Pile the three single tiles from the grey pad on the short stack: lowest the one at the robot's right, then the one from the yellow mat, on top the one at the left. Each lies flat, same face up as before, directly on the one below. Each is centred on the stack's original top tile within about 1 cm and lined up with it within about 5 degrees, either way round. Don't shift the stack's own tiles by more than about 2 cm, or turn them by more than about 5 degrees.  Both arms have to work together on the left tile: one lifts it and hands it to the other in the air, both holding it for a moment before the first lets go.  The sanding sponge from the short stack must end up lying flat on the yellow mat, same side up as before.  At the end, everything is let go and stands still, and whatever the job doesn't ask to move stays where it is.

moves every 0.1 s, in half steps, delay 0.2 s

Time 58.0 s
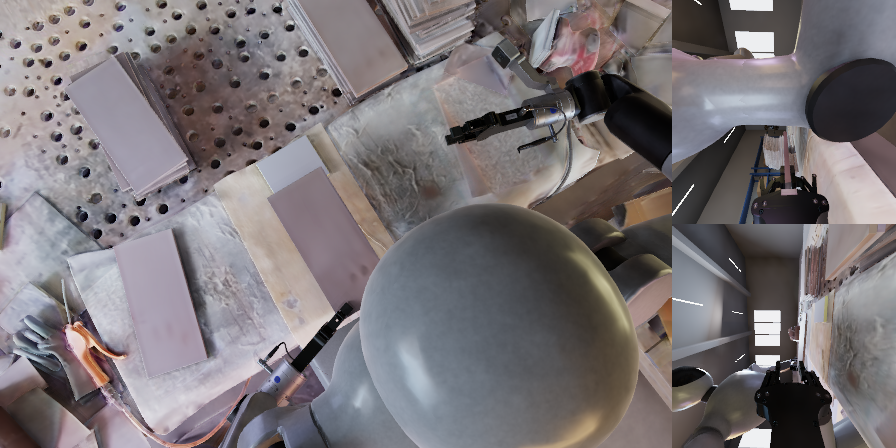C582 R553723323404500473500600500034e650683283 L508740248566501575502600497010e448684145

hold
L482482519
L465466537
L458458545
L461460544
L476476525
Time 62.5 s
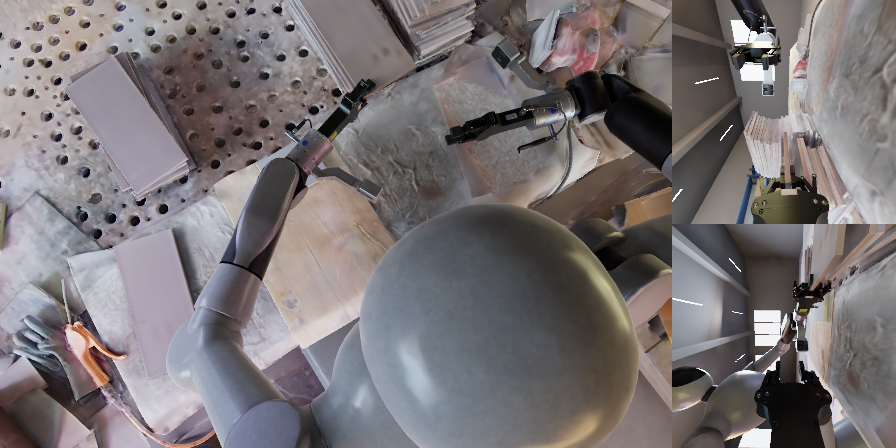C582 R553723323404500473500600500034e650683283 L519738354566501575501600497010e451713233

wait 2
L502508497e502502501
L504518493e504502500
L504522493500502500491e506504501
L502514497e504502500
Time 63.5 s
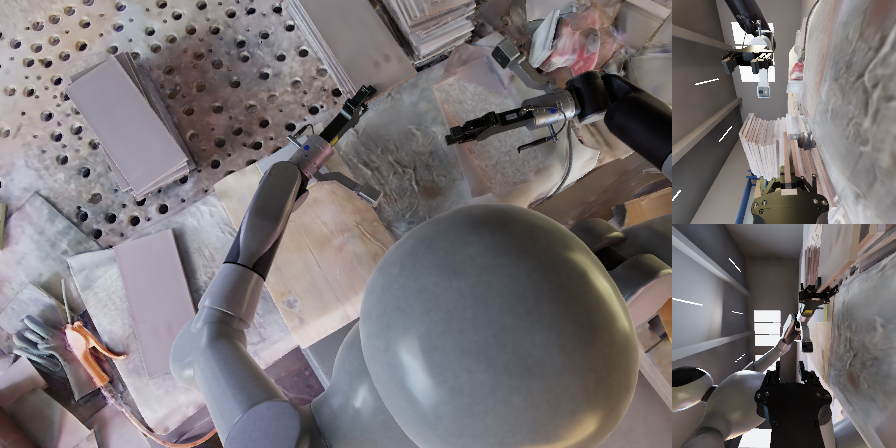C582 R553723323404500473500600500034e650683283 L520741353566501575502600497010e452714234

L500500500500500500534
L501500498500500500534
L500502500499500502527
L500502500499500502508
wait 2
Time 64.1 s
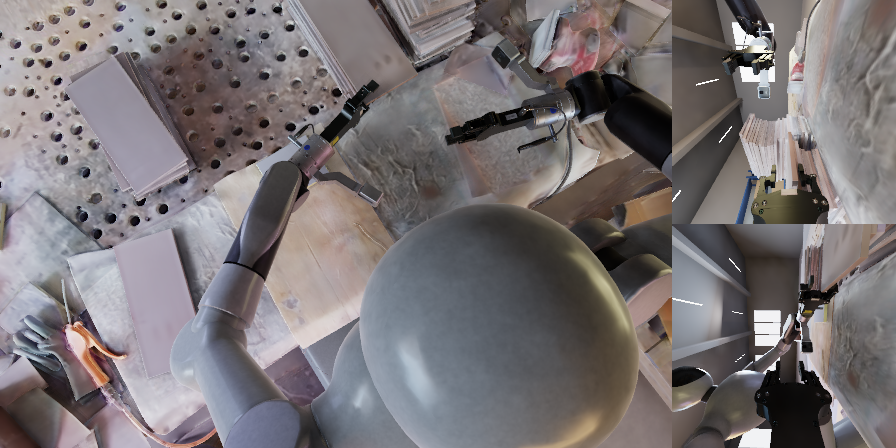C582 R553723323404500473500600500034e650683283 L521741353567501575502600497042e453714234

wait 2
L509500496
L521500491
L529502487
L531504486
L533504487
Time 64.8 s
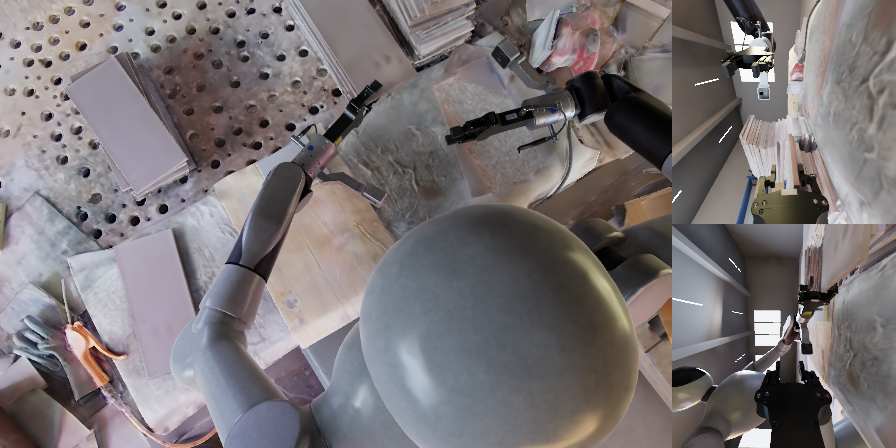C582 R553723323404500473500600500034e650683283 L523741352566501575501600497042e453715233

L535502488
L535502488
L524502491
L514486492
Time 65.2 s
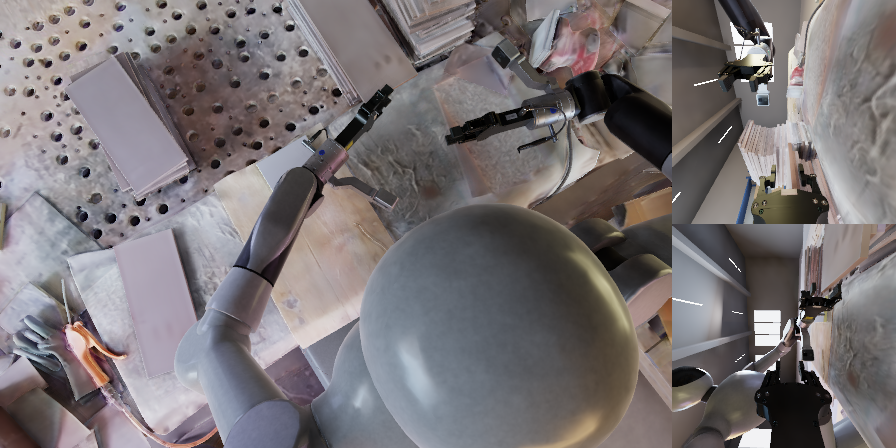C582 R553723323404500473500600500034e650683283 L528741350566501575501600497042e454716232

L507470492
L494478506
L486494520
L484498528
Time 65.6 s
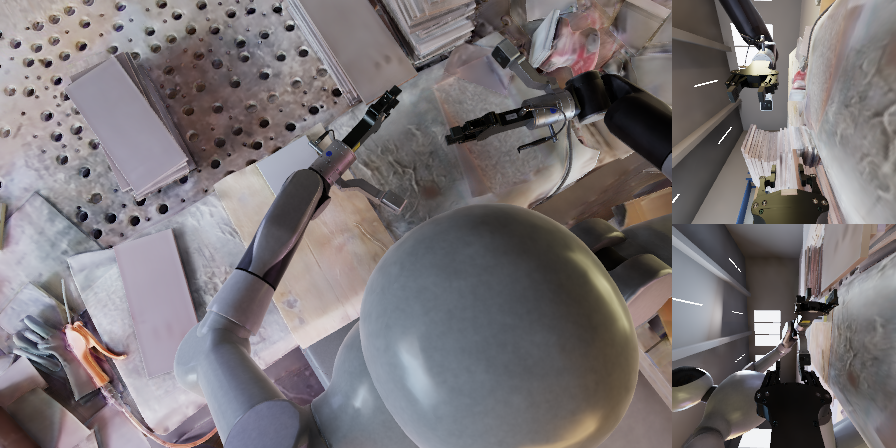C582 R553723323404500473500600500034e650683283 L531738349567502574501600497042e454716232

L487496527
L484496528
L483496529
L484496528
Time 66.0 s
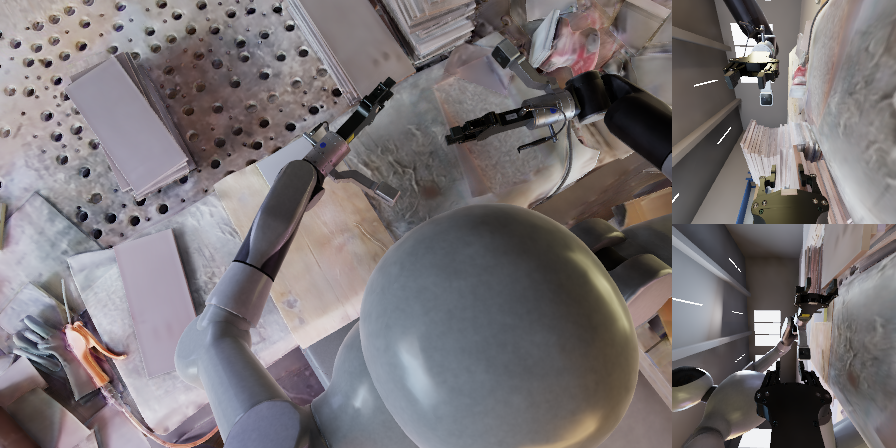C582 R553723323404500473500600500034e650683283 L528738354567502574501600497042e454715235

L488496521
L493496512
L499498506
L498498503
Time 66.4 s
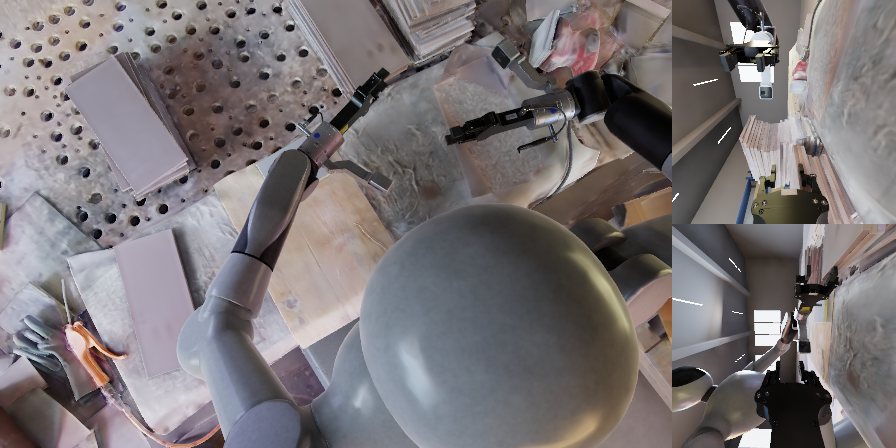C582 R553723323404500473500600500034e650683283 L525738358567502574501600497042e455713238

L498498503
L507454488
L515410474
L511436476
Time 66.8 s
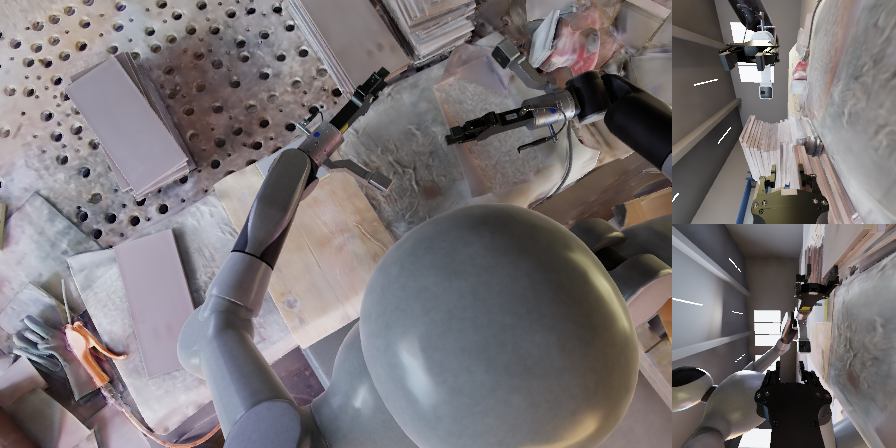C582 R553723323404500473500600500034e650683283 L525736358567502575501600497042e455713238

L503482490
L499506497
L501504498
hold
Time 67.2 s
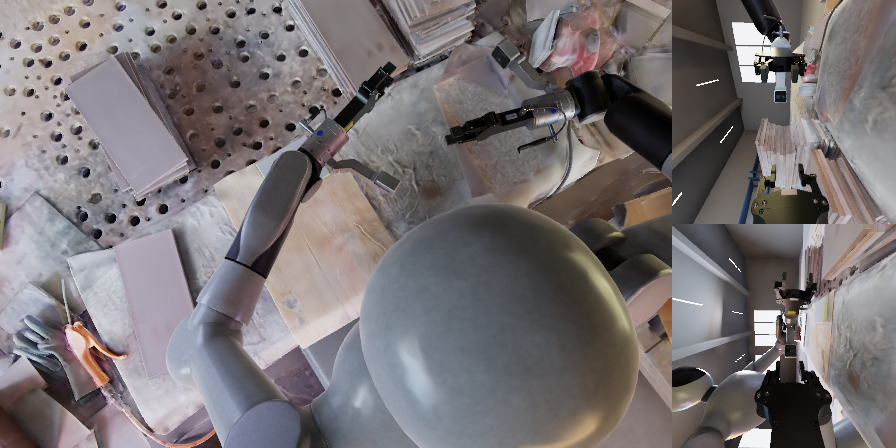C582 R553723323404500473500600500034e650683283 L527726355567501575501600497042e451713235

hold
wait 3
L464474482489492491492
L428448465477484484492
L407438458475482483494
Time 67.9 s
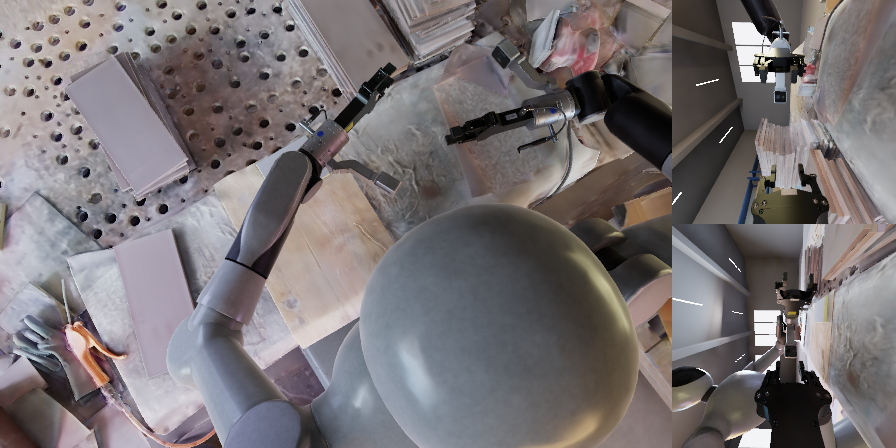C582 R553723323404500473500600500034e650683283 L526726354566502575503600495041e450713233

L410436455476482482500
L412436456475482483500
L412436456475482483500
L409436457475482483500
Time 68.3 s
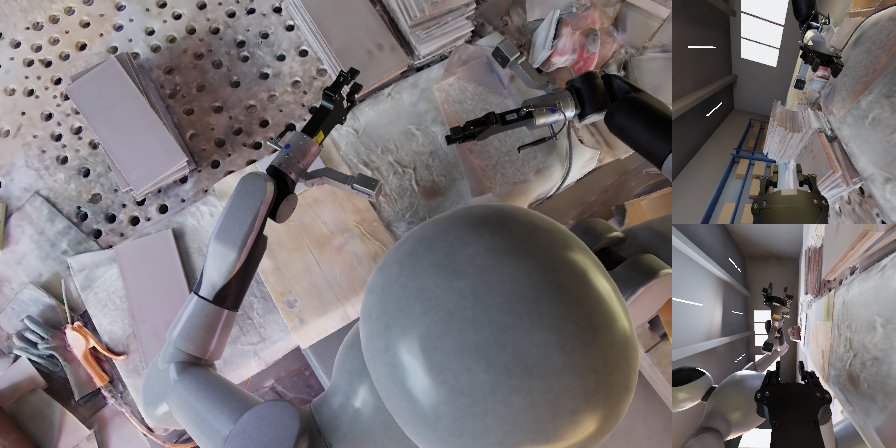C582 R553723323404500473500600500034e650683283 L509714346556510582518596477034e440711220

L412438456475482483500
L448460474488488493500
L485486494
L501500498
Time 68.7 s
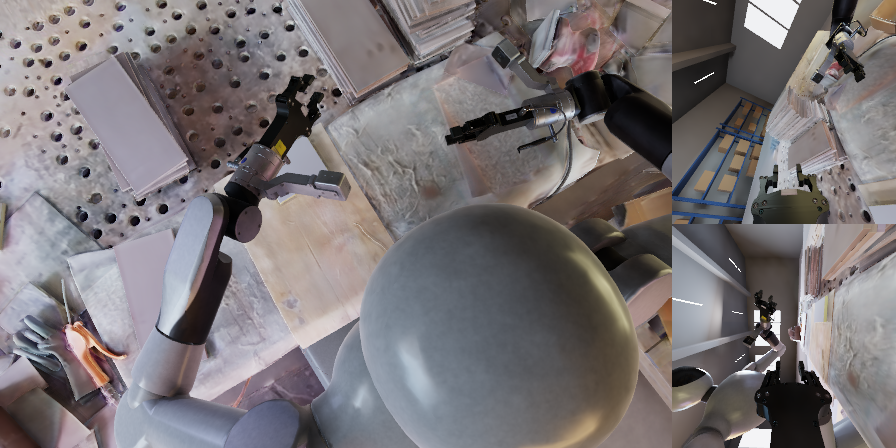C582 R553723323404500473500600500034e650683283 L492702338547519586533587463034e432706209

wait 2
L483510502496498500500e499500497
L433538508482488499500e497498489
L363574509467474497500e494496478
L306600496453462494500e491494467
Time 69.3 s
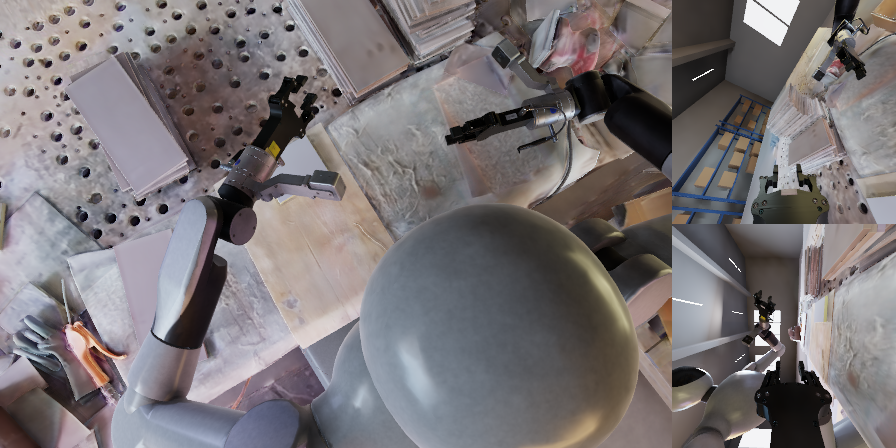C582 R553723323404500473500600500034e650683283 L488704338545522587534586461034e431705207

L270614466443454488500e491490460
L257608429440450479500e489486455
L267596395442448469500e490484450
L293574371447450460500e491482451
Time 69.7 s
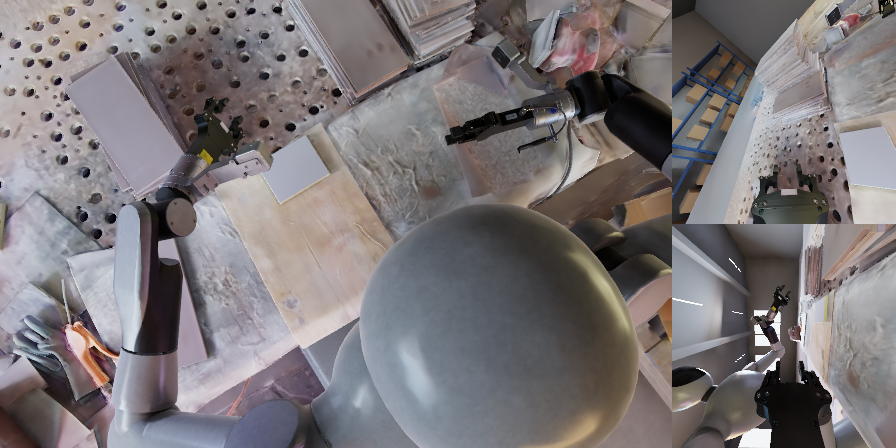C582 R553723323404500473500600500034e650683283 L448725333525551582552564444034e430704201

L330546362457456454500e492482454
L367520370469460454500e492480458
L405502389477466459500e495482465
L437490417486476469500e496486475
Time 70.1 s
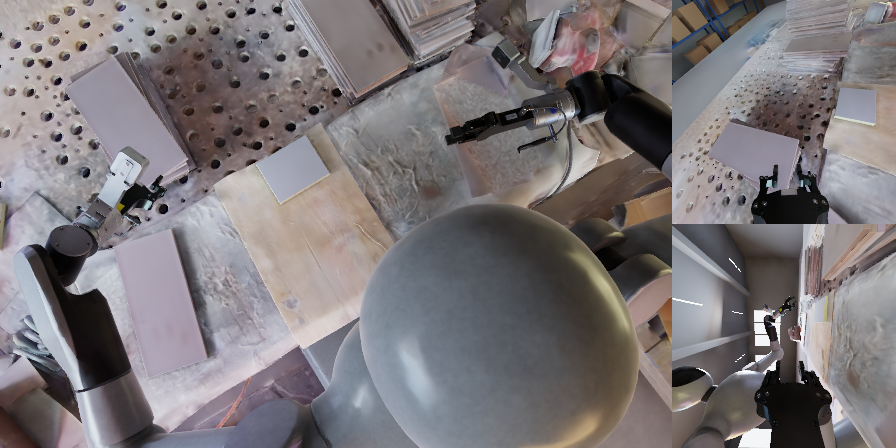C582 R553723323404500473500600500034e650683283 L410738307520573566584522450034e428700192

L464490451493486480500e497492485
L483496481498494492500e499496495
L496500495
hold
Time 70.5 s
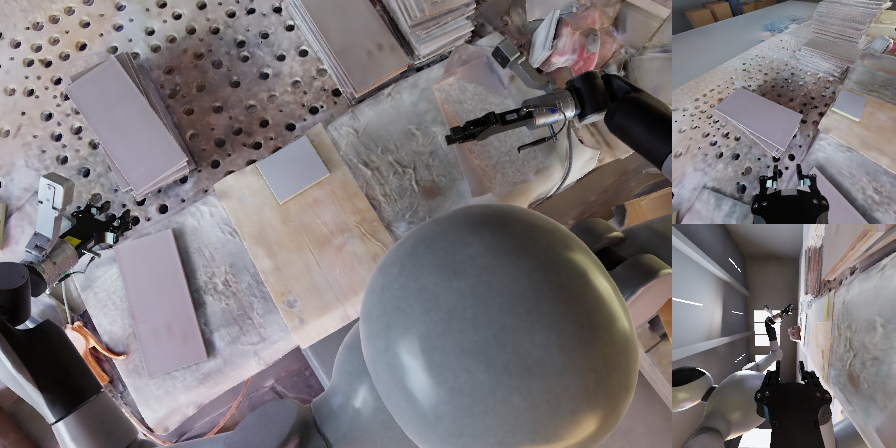C582 R553723323404500473500600500034e650683283 L399737292525574562592501462034e427698187

hold
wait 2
L496534502e507512504
L496602502e520532509
L507626500e525540512
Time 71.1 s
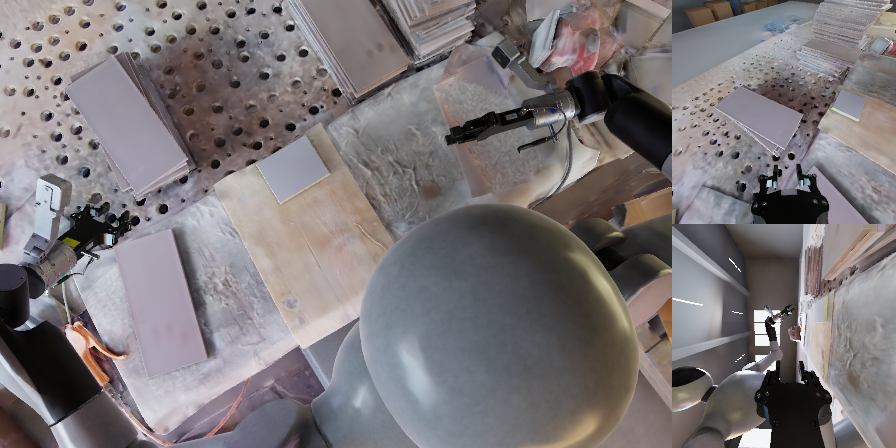C582 R553723323404500473500600500034e650683283 L398738292525574562593501462034e427698187

L514574496e516524505
L505518499
hold
hold
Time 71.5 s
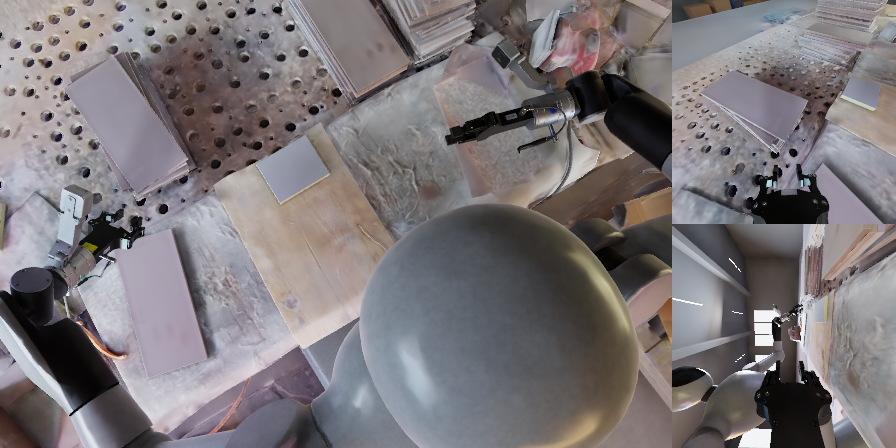C582 R553723323404500473500600500034e650683283 L399755292525574562593500462034e430703189

hold
L502514501
L502526501
L504530500
L504520498e494490494
L503512499e491484492
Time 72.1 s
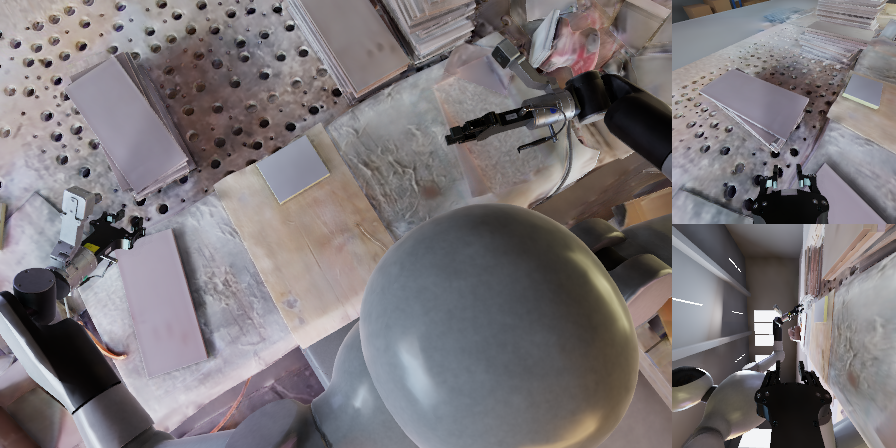C582 R553723323404500473500600500034e650683283 L398757292525574562593500462034e431703189

L496506495
hold
L499500490
L501500478500498500500
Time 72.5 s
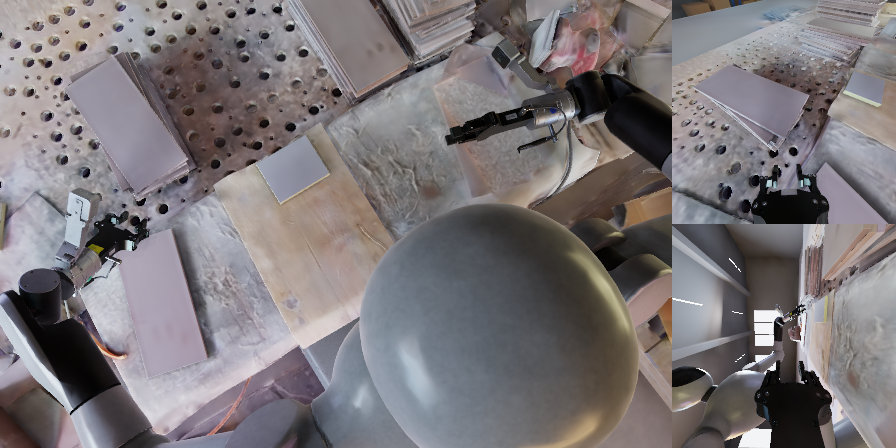C582 R553723323404500473500600500034e650683283 L399760292525574562593500462034e430702188

L503500471
L503500471
L503500471499498502500e496478467
L503500471e495476465
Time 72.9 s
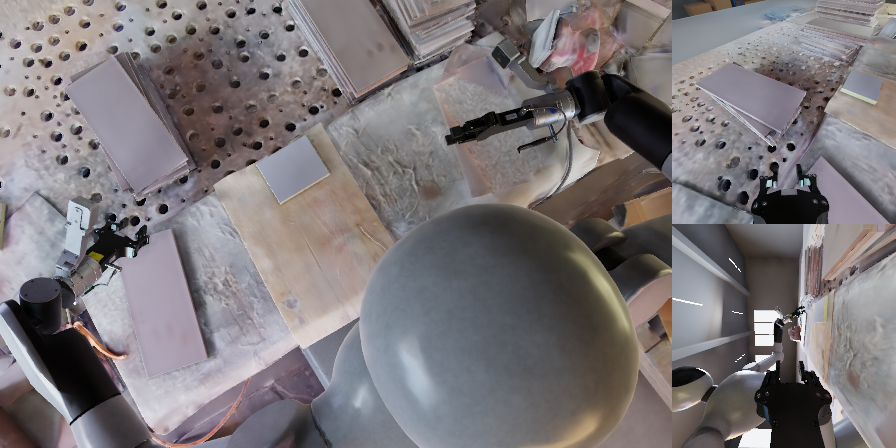C582 R553723323404500473500600500034e650683283 L399759288525574562593500463034e430701184

L503506467
L504506470498498499500
L504502470
L505504468
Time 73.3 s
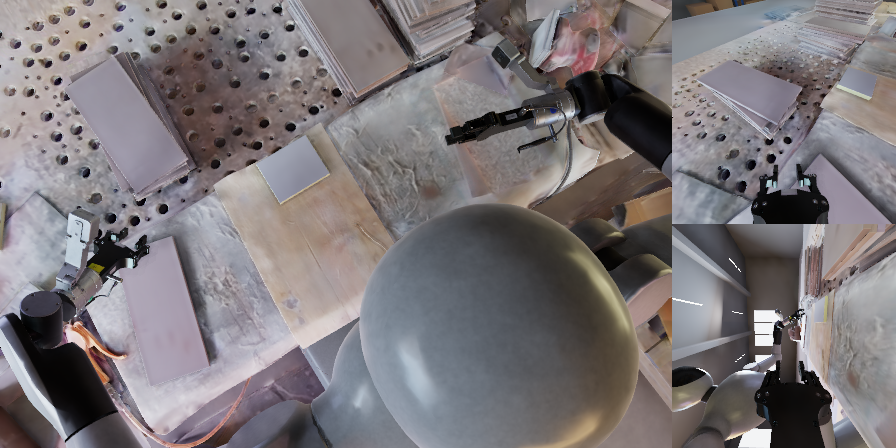C582 R553723323404500473500600500034e650683283 L399759282524574563593500464034e430698178

L504504470
L504502470499498502500
L504502470e501476470
L506504469e499476474
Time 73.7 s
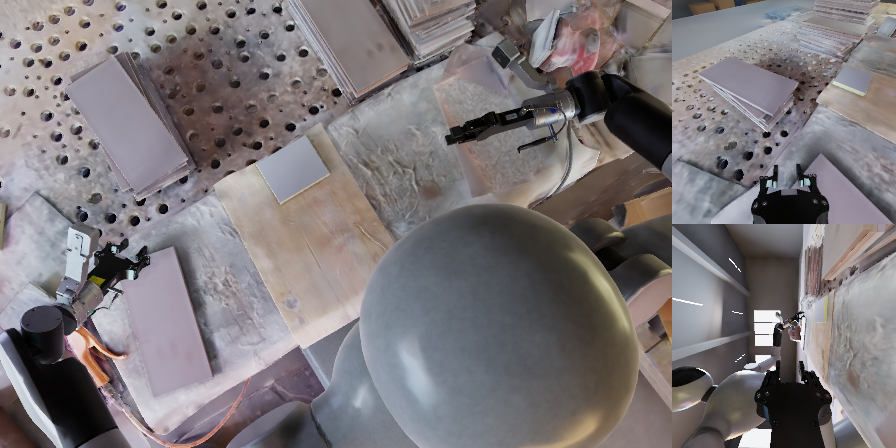C582 R553723323404500473500600500034e650683283 L400759277523574563594500466034e431695173

L505504468498500499500
L504504470
L503504471497498501500
L504504470
